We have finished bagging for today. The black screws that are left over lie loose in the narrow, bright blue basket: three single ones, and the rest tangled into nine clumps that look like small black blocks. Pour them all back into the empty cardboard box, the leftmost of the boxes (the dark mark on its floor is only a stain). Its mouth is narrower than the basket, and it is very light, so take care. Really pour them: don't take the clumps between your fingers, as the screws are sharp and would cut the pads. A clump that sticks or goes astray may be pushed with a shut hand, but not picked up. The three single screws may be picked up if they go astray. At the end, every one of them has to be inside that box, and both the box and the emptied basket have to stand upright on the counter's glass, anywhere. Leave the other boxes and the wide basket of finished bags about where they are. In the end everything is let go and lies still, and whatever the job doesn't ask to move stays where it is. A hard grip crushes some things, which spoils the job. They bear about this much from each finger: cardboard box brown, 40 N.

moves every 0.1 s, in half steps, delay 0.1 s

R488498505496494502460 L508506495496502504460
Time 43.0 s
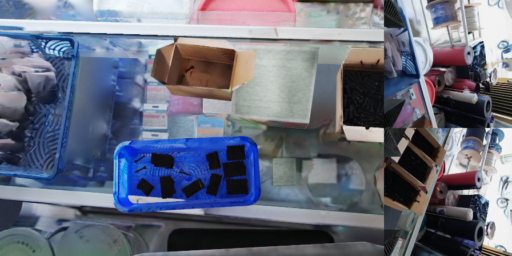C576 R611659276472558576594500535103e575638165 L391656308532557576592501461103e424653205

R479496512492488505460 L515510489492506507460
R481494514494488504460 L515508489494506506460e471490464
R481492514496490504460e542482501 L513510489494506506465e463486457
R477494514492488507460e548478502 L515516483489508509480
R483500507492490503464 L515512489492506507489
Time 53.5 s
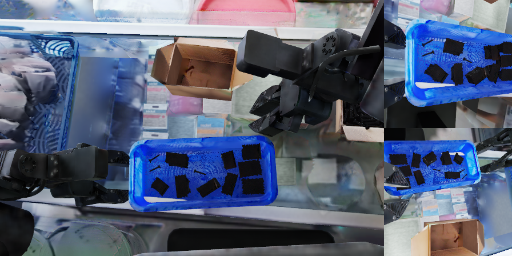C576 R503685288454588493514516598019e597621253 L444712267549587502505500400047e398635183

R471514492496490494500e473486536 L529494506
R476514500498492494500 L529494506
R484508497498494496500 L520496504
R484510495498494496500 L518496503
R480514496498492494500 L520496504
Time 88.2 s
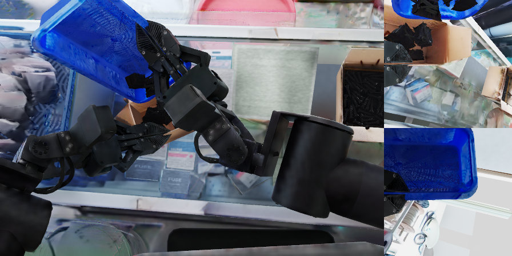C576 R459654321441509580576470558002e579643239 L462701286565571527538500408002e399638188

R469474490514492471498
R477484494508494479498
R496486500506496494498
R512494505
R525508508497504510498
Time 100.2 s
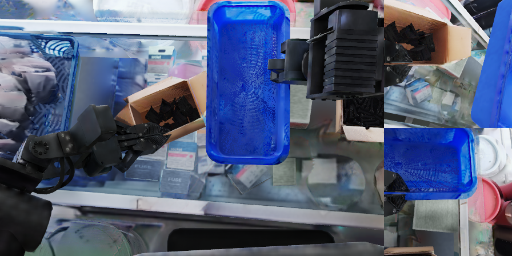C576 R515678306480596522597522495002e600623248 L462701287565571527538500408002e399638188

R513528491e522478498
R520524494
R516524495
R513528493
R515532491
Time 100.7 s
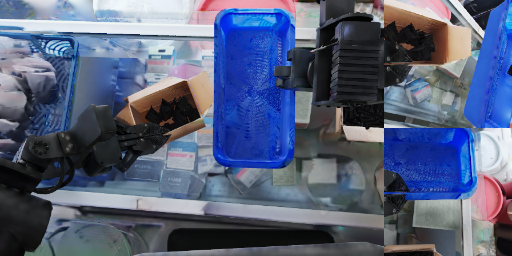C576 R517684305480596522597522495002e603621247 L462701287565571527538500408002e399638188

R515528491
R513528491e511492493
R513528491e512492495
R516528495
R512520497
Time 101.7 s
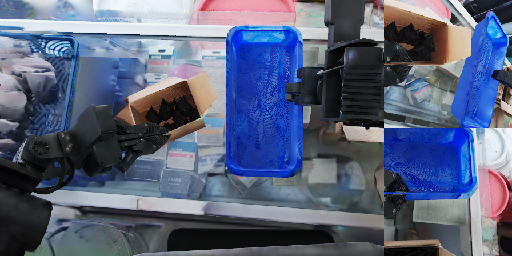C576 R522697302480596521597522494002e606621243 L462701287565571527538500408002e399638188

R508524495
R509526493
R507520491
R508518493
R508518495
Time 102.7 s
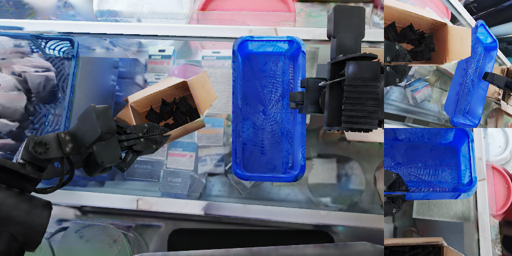C576 R524705301480596522597522494002e606623241 L462701287565571527538500408002e399638188

R504512496
R504512496
R502508496
R502508496
R500510496
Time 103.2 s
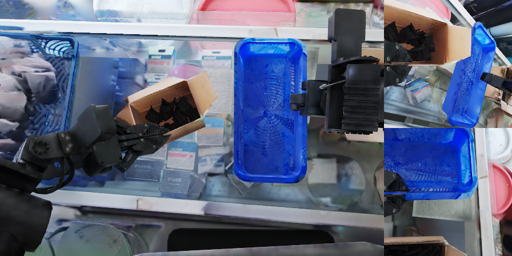C576 R525707301480596521598521494002e606623241 L462701287565571527538500408002e399638188

R500510496
R500508496
R502508498
R502510498
R500510496
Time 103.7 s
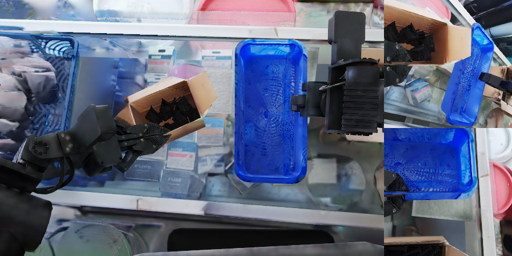C576 R525709301480596522598521494002e605624241 L462701287565571527538500408002e399638188

R500510496
R500510496
R500510496
R500506496
R500504496
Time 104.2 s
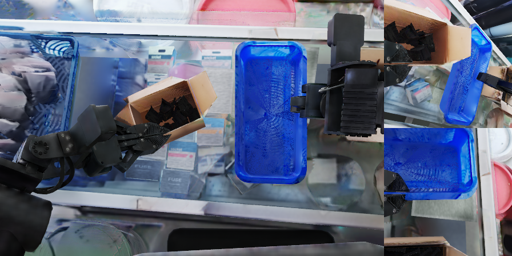C576 R525710301480596522598521494002e605624241 L462701287565571527538500408002e399638188

R502504496
R502504496
R502504496
R502502496
R502502496
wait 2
R502502498500500500516 L500500500500500500516
R502502500500500500516 L500500500500500500516
R500498502500500500513 L498502500498500502512
R498496504502500500505 L498504500498500502505
R498496506
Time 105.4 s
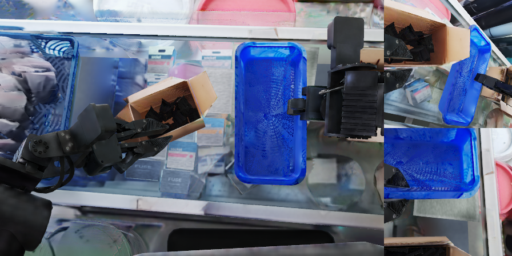C576 R525711300480596521598521495016e606624240 L462701287565571527538500408016e399637187

R498498504
L498504498
L498502498
R510454501 L475462488
R520410500 L450422480
R529386510 L438402479
R529386508 L438406477
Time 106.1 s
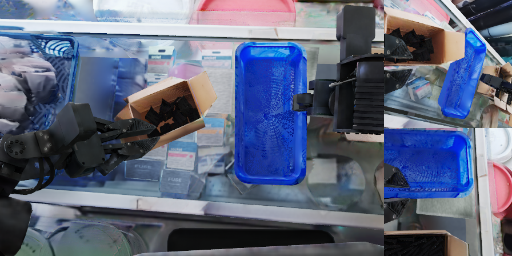C576 R528697299480596520598521494017e610619240 L455688284565571526538500407017e396633184

R529388506 L438406477
R527388506e526462494 L436404479
R517432507e514482495 L463444489e504490480
R505476508 L488484499e509502489
hold
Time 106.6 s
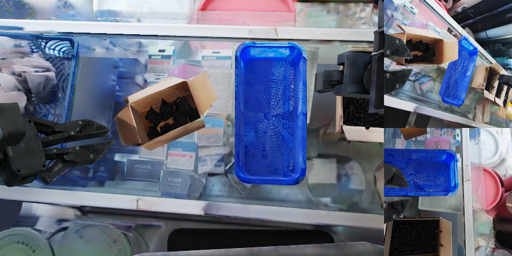C576 R533677301480596522598521495017e615611239 L444671280565572526538500407017e393627178

hold
hold
hold
hold
hold
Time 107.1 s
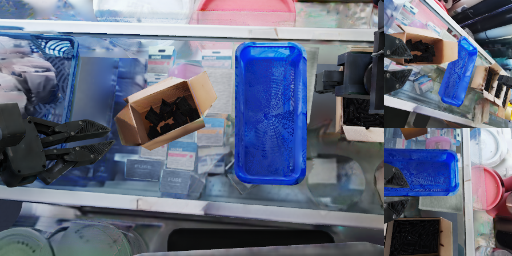C576 R533677300480596522598521495017e615611239 L444671280565571527538500408017e394628178

hold
hold
hold
hold
hold
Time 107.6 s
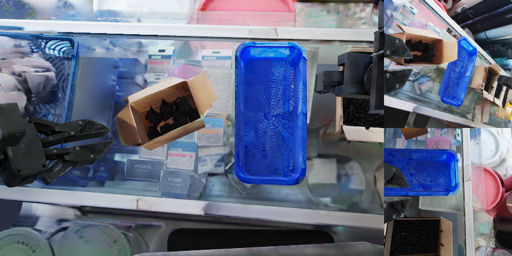C576 R533677300480596522598521495017e615611239 L444671280565571527538500408017e394628178

hold
hold
hold
hold
hold
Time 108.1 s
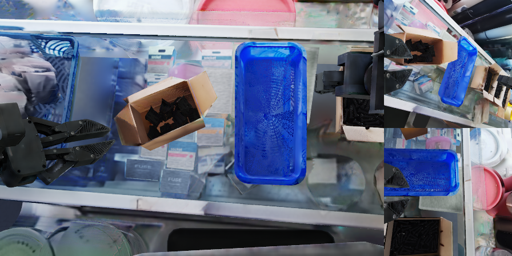C576 R533677300480596522598521495017e615611239 L444671280565571527538500408017e394628178

done
